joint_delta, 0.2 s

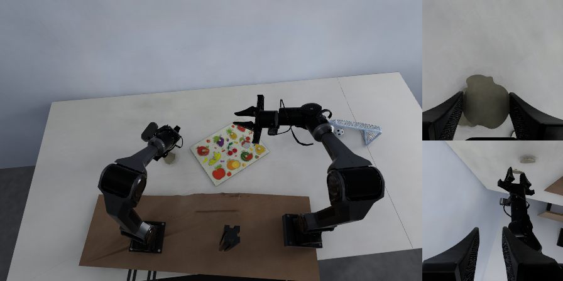R joints 2 90 -60 79 63 51, 331 -62 292, 29 88 -38, -94 18 -30, 26. L joints -15 100 -58 28 43 -99, 350 227 70, 30 22 -93, 82 -56 13, 57. Camera -98 40 976, 46 -1 -89, -3 -100 -1

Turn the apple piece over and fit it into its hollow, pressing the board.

R514509495506483502501 L527447451332544650459
